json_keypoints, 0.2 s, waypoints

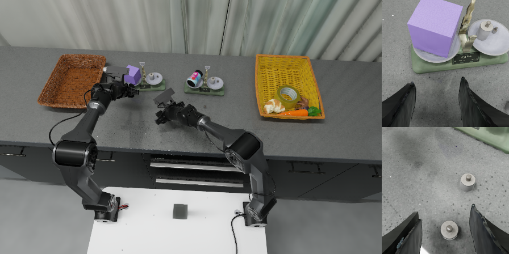R 390 98 45, 51 51 -69, 70 -71 -1, 45. L 466 255 105, 70 -5 -71, -8 -100 -1, 46. Camera -174 -18 882, 51 -1 -86, 2 -100 2
{"right": {"points": [329.5, 36.6, 128.6, 367.6, 121.0, 45.6, 413.3, 74.6, 45.0]}, "left": {"points": [381.1, 261.0, 190.1, 463.1, 222.3, 104.8, 468.2, 288.4, 105.5]}}

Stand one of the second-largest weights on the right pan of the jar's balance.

{"right": {"points": [332.5, 35.4, 114.0, 368.9, 119.4, 29.6, 415.8, 72.5, 29.3]}, "left": {"points": [381.3, 260.7, 189.9, 463.9, 222.3, 105.0, 468.9, 288.9, 106.0]}}
